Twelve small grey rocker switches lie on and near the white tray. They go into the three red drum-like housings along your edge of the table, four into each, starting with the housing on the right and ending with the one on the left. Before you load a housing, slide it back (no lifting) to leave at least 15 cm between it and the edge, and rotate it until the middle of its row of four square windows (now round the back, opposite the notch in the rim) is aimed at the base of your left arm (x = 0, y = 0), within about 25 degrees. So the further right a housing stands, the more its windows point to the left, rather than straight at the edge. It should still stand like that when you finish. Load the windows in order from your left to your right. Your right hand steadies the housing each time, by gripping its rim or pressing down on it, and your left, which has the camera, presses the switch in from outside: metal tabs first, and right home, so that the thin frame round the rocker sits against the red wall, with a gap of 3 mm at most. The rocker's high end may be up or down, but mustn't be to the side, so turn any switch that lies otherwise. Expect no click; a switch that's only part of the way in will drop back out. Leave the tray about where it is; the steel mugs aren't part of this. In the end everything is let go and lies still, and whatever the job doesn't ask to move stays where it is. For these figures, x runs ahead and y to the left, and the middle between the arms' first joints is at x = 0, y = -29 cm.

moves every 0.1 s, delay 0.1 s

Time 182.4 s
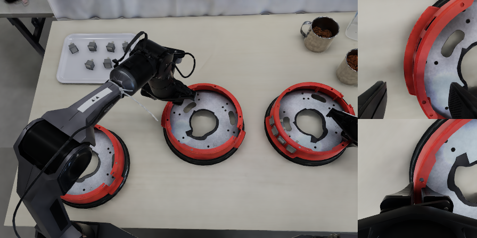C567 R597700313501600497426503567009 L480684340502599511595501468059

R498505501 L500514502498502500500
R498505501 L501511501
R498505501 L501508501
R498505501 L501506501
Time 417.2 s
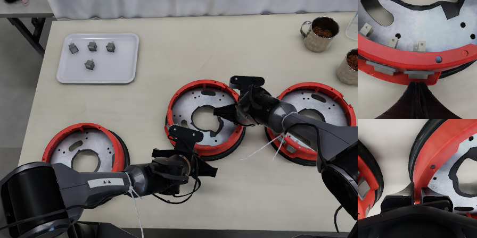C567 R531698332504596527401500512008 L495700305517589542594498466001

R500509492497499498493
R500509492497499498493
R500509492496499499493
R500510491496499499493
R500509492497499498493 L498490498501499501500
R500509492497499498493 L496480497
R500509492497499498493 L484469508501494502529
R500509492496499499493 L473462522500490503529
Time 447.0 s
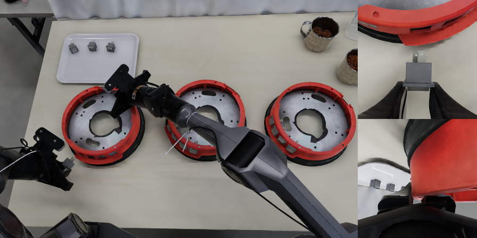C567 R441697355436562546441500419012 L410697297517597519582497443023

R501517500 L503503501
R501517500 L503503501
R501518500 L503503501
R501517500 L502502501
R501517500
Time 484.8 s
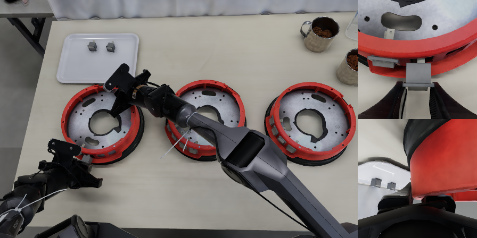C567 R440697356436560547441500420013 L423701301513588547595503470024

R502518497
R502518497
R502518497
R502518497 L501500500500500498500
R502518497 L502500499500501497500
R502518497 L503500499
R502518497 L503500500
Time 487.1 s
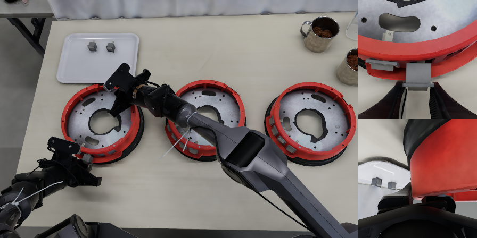C567 R441697357436560548440500420013 L423701302515588546595501468024

R501519495499499497490 L505500505501494500500
R501519494499499497490 L506500504502489499500
R500519493498498497490 L506500503502486498500
R498519491498498497490 L506501500502485498500
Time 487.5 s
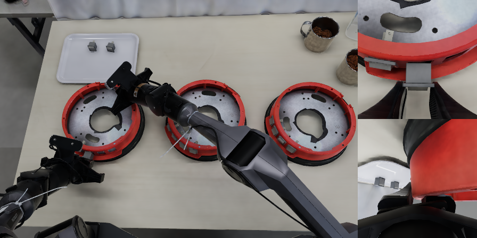C567 R441697358436559549439499421013 L424701304511587548597501476024

R498519490499497496490 L505501500502489498500
R498520490499497496490 L504501501501492499500
R497520489499497496490 L503501501501495499500
R497520489499497496490 L502500500500497499500
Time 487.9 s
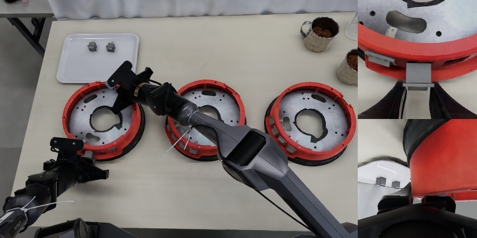C567 R442697359436559549439499421013 L425701304506586551599502486024

R497520488498497496490 L502500499
R496520488499497496490 L502500499
R496520488499497496490
R496520488499497496490
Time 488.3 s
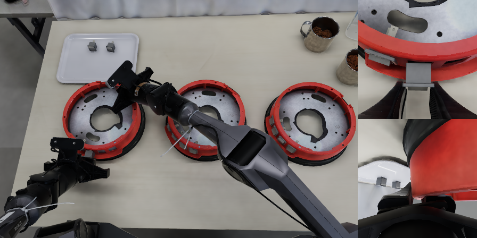C567 R442697359436559549438499421013 L425701304506586551599501487024

R496520488498497496490
R496520488498497496490
R496520488498497496490
R496519488498497496490
R496520488498497496490
R496520488498497496490
R496520488498497496490
R496519488498497496490
R496519488498497496490
R496520488498497496490
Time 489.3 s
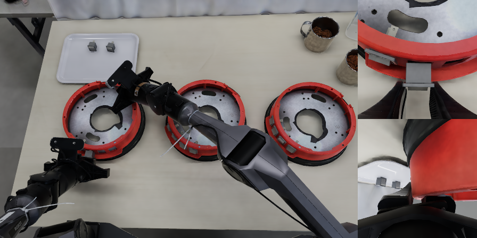C567 R442697359436559549439499421013 L425701304506586551599501487024

R496520488498497496490
R497520488498497496490
R497520488498497496490 L501500496
R497520488498497496490 L500500493
R497520488499497496490 L500500493
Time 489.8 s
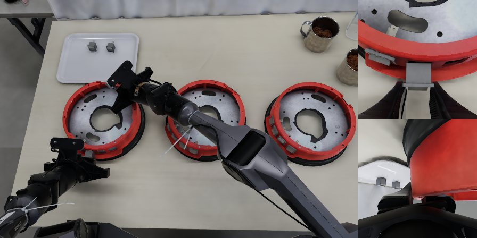C567 R442697359436559549439499421013 L425701304506586551599501487024

R497520488499497496490 L499501491
R497520488498497496490 L498501490
R497520488498497496490 L499501491
R497520488498497496490 L500500493
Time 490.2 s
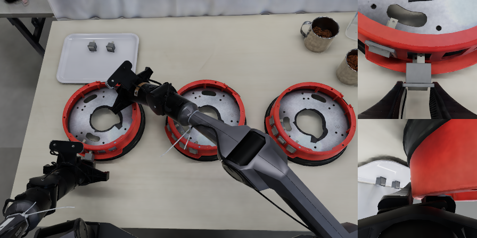C567 R442697359436559549439500421013 L425701302506586551599501487024

R497519489498497496490 L500500496
R497519489498498496490 L500500497
R497519489498498496490 L500500498
R497519488498498497490 L500500498
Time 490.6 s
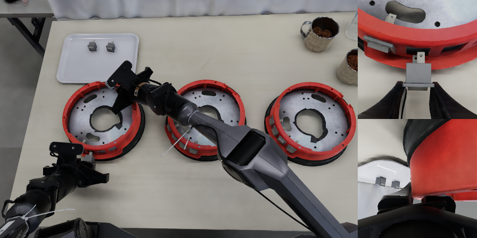C567 R442697359436559549439500421013 L425701301506586551599501486024

R497519488498498497490 L500501498
R497519488498497497490
R497519489498497496490
R498519489498498496490
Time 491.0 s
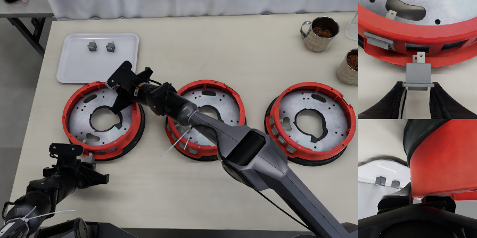C567 R441696358436559549439500421013 L425702301506586550599500487024

R498519489498498496490
R498518489498498497490
R498518489498498497490
R498518489498498496490
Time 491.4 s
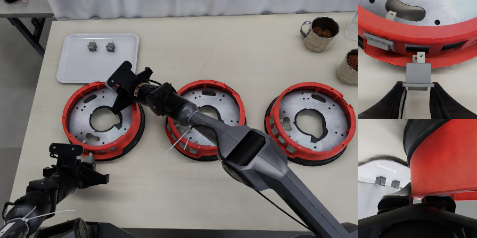C567 R441696358436558549439500421013 L425702301506586551599500487024

R498518489498498496490
R498518489497498497490
R498518489497498497490
R498518489498498496490
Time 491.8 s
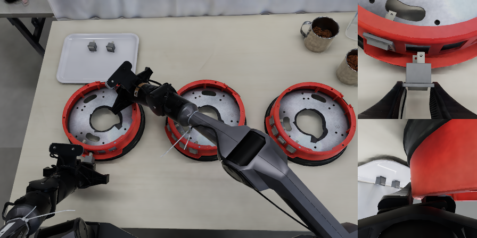C567 R441696358436558550439500421013 L425702301506586551599500487024

R498518489498498496490
R498519489497498497490 L497498500499506501500
R498518489497498497490 L495496501498511502500
R498518489498497496490 L495494502497516503500
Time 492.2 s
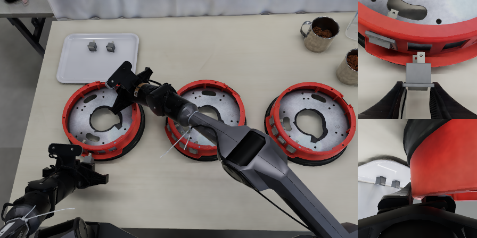C567 R441696358436558550439500421013 L424701301508586550599500484024

R498518489498498496490 L495494502496519504500
R498519489498498496490 L496497501497513503500
R498518490497498497490 L498500500498508502500
R498518489497498497490 L499501500499503501500
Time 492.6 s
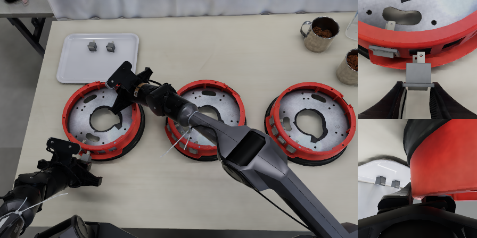C567 R441696358436558550439500421013 L423699301512587547595503470024

R498518489497497496490
R498518490498497496490
R498518490498498496490
R498518490498498496490
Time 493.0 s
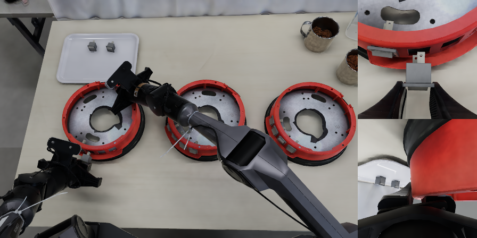C567 R441696358436558550439500421013 L423699301512588547595503469024

R498518489497498497490
R498518490497498497490
R498518489497498496490
R498518490498498496490
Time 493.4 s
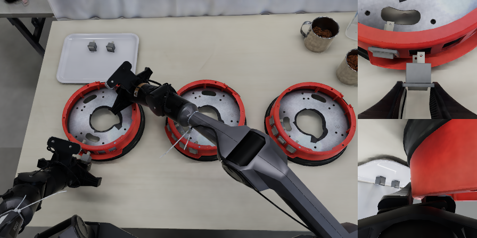C567 R441696358436558550439500421013 L423699301512588546595504468024

R498518490497498497490
R498518490497498497490
R498518490497497496490 L500501500499501499500
R498519490498497496490 L500501501
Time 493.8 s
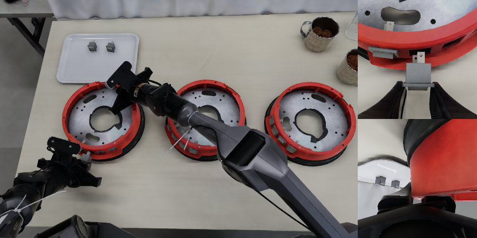C567 R441696358436558550439500421013 L423699301512588546595503468024

R498518490498498496490 L500501502
R499518490497498496490 L501500503
R499518490497498497490 L501500504
R498518490497498497490 L501500505
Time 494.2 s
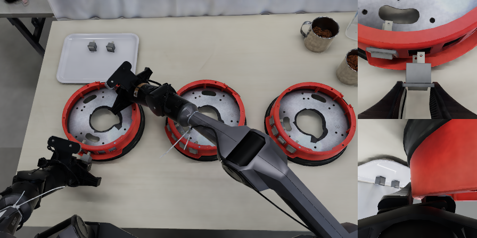C567 R441696358436558550439500421013 L423700301514589544594502467024

R499518490498498496490 L501501505
R499518490497498496490 L501501506
R499519490497498497490 L500501504
R499518490497498497490 L499500504
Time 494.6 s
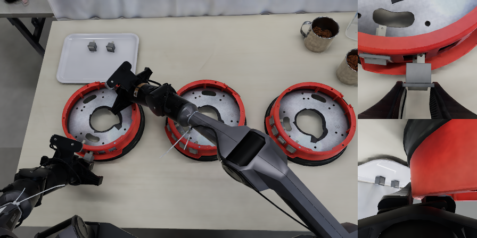C567 R441696358436558550439500421013 L424700302515589544594501466024

R499518490498498496490 L498500503
R499519490497498496490 L498500502
R499518490497498497490 L499500502
R499518490497498496490 L499500502
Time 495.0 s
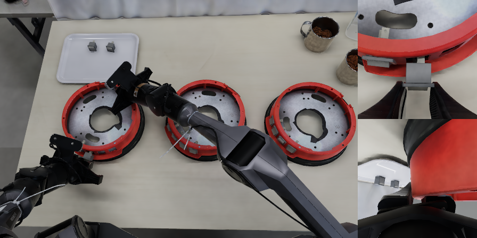C567 R441696358435558549439500421013 L424701303514589544594501467024

R499519490497498496490
R499519490497498496490
R499518490497498496490
R499518490497498496490
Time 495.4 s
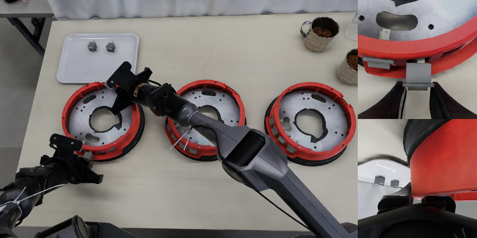C567 R441696358435558549439500421013 L424701303514588545595501468024

R499519490497498496490
R499518490497498496490
R499518490497498496490
R499519490497498496490
R499518490497498496490 L500500499501500499500
R499518490497498496490 L500500500
R499519490497498497490 L500500500502501498500
R499518490497498497490 L499501499
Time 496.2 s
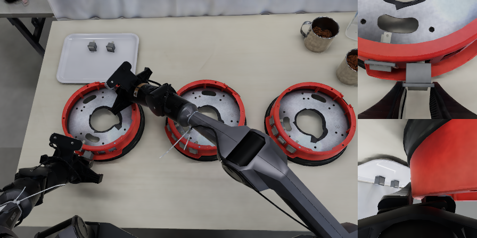C567 R441696358435558549439500421013 L423700304514588546595502467024

R499519490498498496490 L501500500
R500519491497498496490 L500500500
R500519491497498496490 L499500500
R499518490497498496490 L499499501
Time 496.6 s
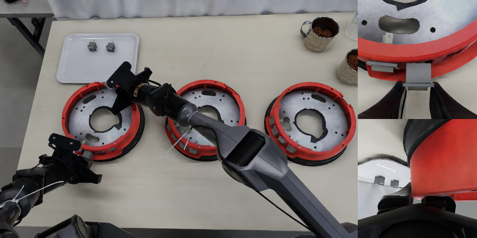C567 R441696358435558549439500420013 L423700304515587546594501466024

R499519490497498496490 L498498502
R499519490497498496490 L497498502
R499518490497498496490 L497498502
R499518490497498496490 L498498503
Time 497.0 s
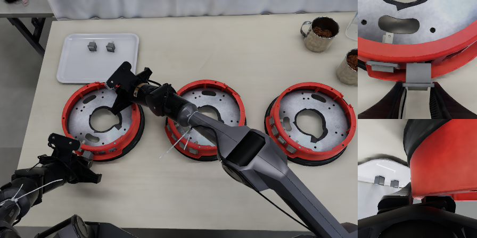C567 R441696358435558549439500420013 L423700304516587546594500466024

R499519490497498496490 L498499504
R499518490497498496490 L499499505
R499518490497498496490 L500499505
R499519490497498496490 L501499506
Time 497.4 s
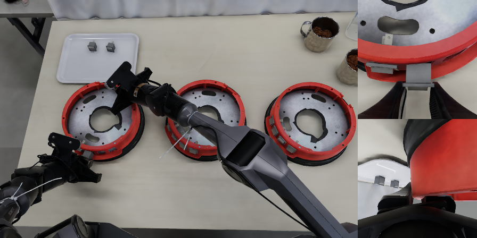C567 R441696358435558549439500421013 L423700304517587546594500466024

R499519490497498496490 L501499505
R499518490497498496490 L502500504502493500500
R499519490497498496490 L503500503503488500500
R499518490497498496490 L503501502503485499500
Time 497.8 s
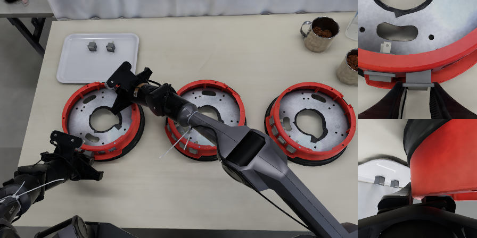C567 R441696358435558549439500421013 L424701306514587547595501469024

R499518490497498496490 L502500501503484499500
R499519490497498496490 L502500500503488499500
R499519490497498496490 L501500500502491499500
R499518490497498496490 L500500499501494500500
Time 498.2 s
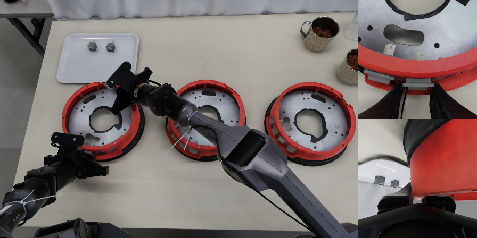C567 R441696358435558549439500421013 L425701307508585552599501483024

R499518490497498496490
R499518490497498496490
R499519490497498496490
R499519490497498496490
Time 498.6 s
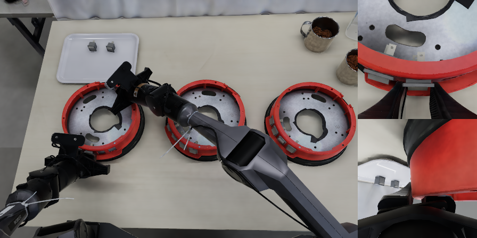C567 R441696358435558550439500421013 L425701307506585552599502485024

R499518490497498496490
R499518490497498496490
R499518490497498496490
R499518490497498496490
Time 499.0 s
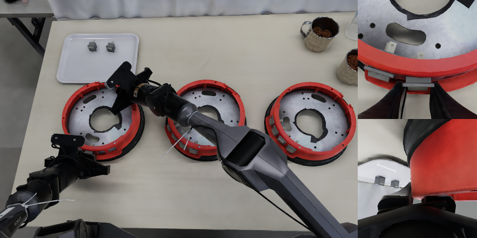C567 R441696358436558550439500421013 L425701307506585552599502486024

R499518490497498496490
R499518490497498496490
R499519490497498496490
R499518490497498496490
R499518490497498496490 L500500501501501500500
R499518490497498496490 L500500501502502499500
R499518490497498496490 L499500502502502500500
R499518490497498496490 L500500502502502499500
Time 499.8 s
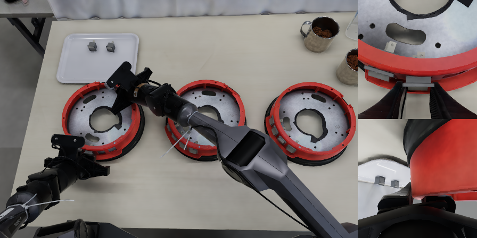C567 R441696358436558550439500421013 L425701307506584553599503484024

R499518490497498496490 L500501502
R499518490497498496490 L500501502502501498500
R499518490497498496490 L500501502502501498500
R499518490497498496490 L500501502502501498500
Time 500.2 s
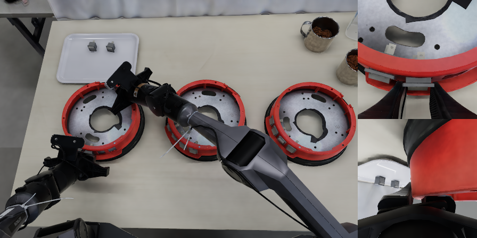C567 R441696358436558550439500421013 L425700307508583555598503482024

R499518490497498496490 L501501502
R499518490497498496490 L501502501
R499518490497498496490 L500501502
R499518490497498496490
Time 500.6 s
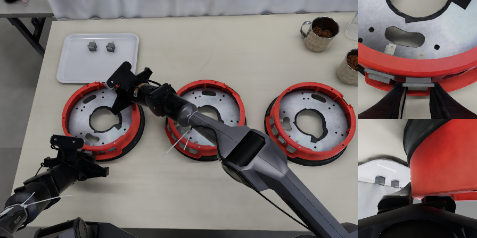C567 R441696358436558550439500421013 L425701307509583555598501482024

R499518490497498496490
R499518490497498496490
R499518490497498496490
R499518490497498496490
R499518490497498496490
R499518490497498496490
R499518490497498496490
R499518490497498496490
R499518490497498496490
R499518490497498496490 L501500500
R499518490497498496490
R499518490497498496490 L501500500500500500514
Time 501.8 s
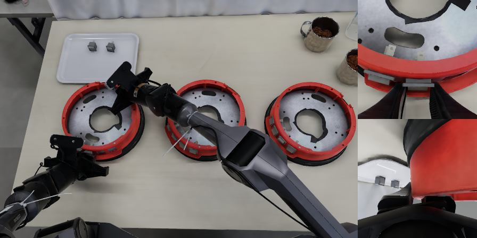C567 R441696358436558550439500421013 L425701307509583555598501482024

R499518490497498496490 L500500500500500500505
R499518490497498496490
R499518490497498496490
R499519490497498496490
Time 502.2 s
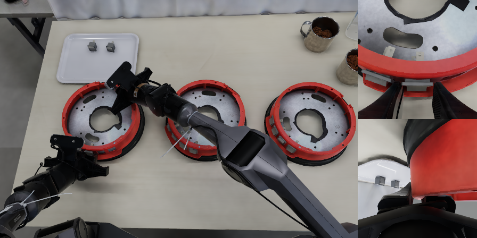C567 R441696358436558550439500421013 L425701307510583555598501482029

R499518490497498496490
R499518490497498496490
R499518490497498496490 L499500497
R499518490497498496490 L499500494
R499518490497498496490 L497500490500500501504
R499518490497498496490 L496501487500499502500
R499518490497498496490 L499501489
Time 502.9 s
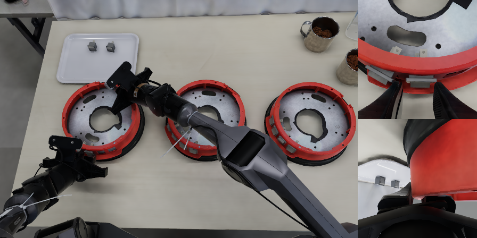C567 R441696358436558550439500421013 L424700306508583555598503482033

R499518490497498496490 L500501492
R499518490497498496490 L500501494500500500494
R499518490497498496490 L500502495500500500494
R499518490497498496490 L503502499500501500488
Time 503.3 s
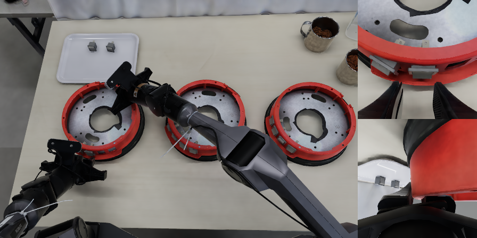C567 R441696358436558550439500421013 L423700305507583556599503484028

R499518490497498496490 L504501503500502500488
R499518490497498496490 L504501504499501500488
R499518490497498496490 L503502504499501500490
R499518490497498496490 L502502504499500500492
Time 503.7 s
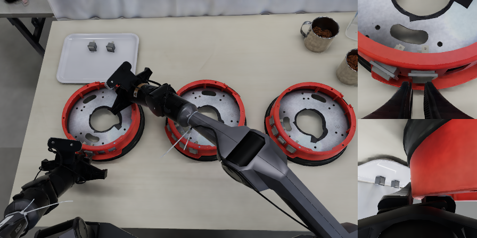C567 R441696358436558550439500421013 L424700306507582557598504483008

R499518490497498496490 L502502505
R499518490497498496490 L502502504
R499518490497498496490 L502501503
R499518490497497496490 L501500500
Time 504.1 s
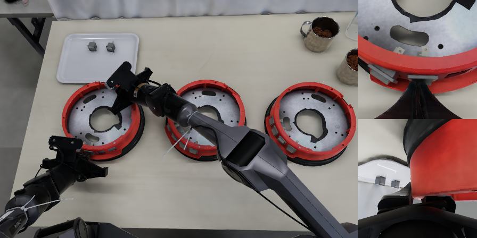C567 R441696358436558550439500421013 L424700307506583556599504484002

R499518490497497496490 L501500497
R499518490498497496490 L500500494
R499518490498497496490 L501501493
R499518490498498496490 L502501495
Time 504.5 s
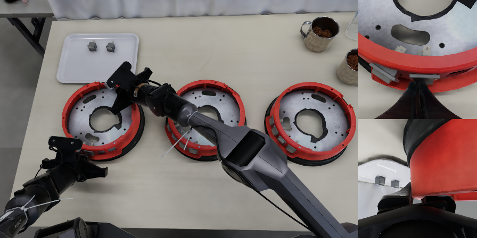C567 R441696358435558550439500421013 L423700306506583556599504483001

R499519490497498496490 L504501496
R499518490497498496490 L504501497
R499518490497498496490 L504501497
R499518490497498496490 L504501497
R499518490497498496490 L503501497
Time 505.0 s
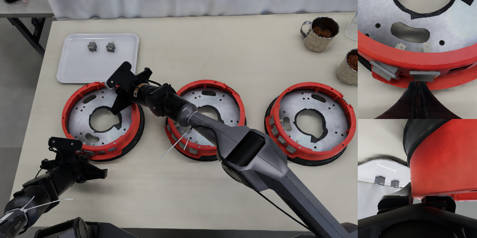C567 R441696358435558550439500421013 L424700306506583555598504483001

R499518490497498496490 L502500498
R499519490497498496490
R499518490497498496490
R499518490497498496490
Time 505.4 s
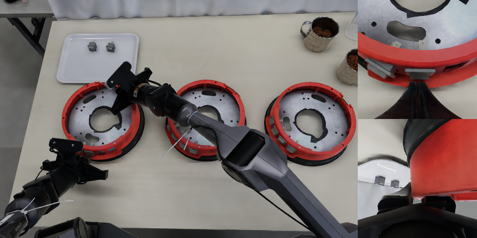C567 R441696358435558550439500421013 L424700305507583555598503482001

R499518490497498496490
R499518490497498496490
R499518490497498496490
R499518490497498496490 L499500494
R499518490497498496490 L498501488
R499518490497498496490 L494501492498504500500
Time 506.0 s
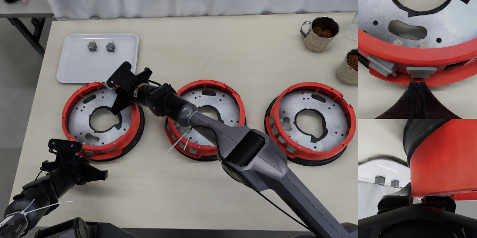C567 R441696358436558550439500421013 L424700304507583556599503483001

R499518490497498496490 L491500499496509501500
R499518490497498496490 L490498505495512501500
R499518490497498496490 L489498508494513502500
R499518490497498496490 L489500507493511501500
